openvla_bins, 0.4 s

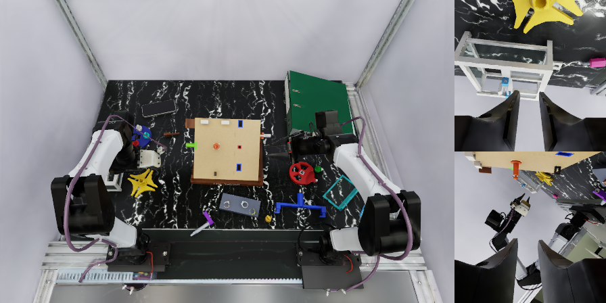R 134 -3 883, -78 6 62, 18 97 14, 24. L -370 58 955, -18 46 87, 10 89 -45, 25. Camera 968, -1 -51 -86

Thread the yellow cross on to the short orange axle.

128 128 128 128 128 128 71 156 130 143 128 130 102 83
